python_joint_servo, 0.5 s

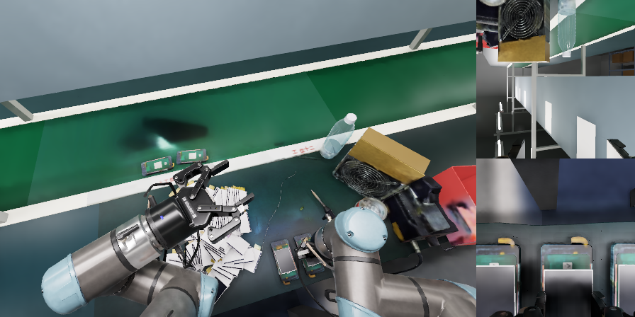R joints 68 -115 155 -130 -90 -20, 251 -206 40, 0 0 -100, 2 100 0, 44. L joints 60 -81 139 -238 -131 0, 391 -24 356, 33 -94 0, 94 33 0, 78. Camera 224 23 735, 48 -13 -87, -26 -97 0
right.servo_j([1.192, -2.013, 2.709, -2.266, -1.572, -0.354])
right.gripper.move(0.044)
left.servo_j([1.051, -1.411, 2.432, -4.161, -2.283, 0.004])
left.gripper.move(0.078)

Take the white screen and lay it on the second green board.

right.servo_j([1.190, -1.963, 2.733, -2.340, -1.572, -0.354])
right.gripper.move(0.034)
